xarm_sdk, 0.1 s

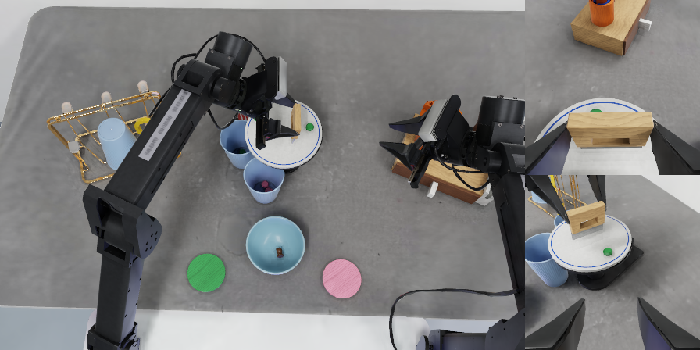R 375 -202 229, 42 76 -50, 87 -49 -1, 39. L 425 -26 197, 1 -77 -64, -100 -1 0, 58. Camera -2 2 976, 37 3 -93, 2 -100 -2
right.set_servo_cartesian([374.6, -202.4, 228.7, -179.4, -59.9, 60.3])
right.set_gripper_position(363)
left.set_servo_cartesian([425.0, -26.4, 197.2, 179.7, -50.2, -89.0])
left.set_gripper_position(537)

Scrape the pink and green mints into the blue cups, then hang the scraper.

right.set_servo_cartesian([374.6, -202.4, 228.8, -179.6, -59.8, 60.5])
right.set_gripper_position(374)
left.set_servo_cartesian([429.4, -42.7, 198.8, 179.8, -49.7, -86.7])
left.set_gripper_position(152)
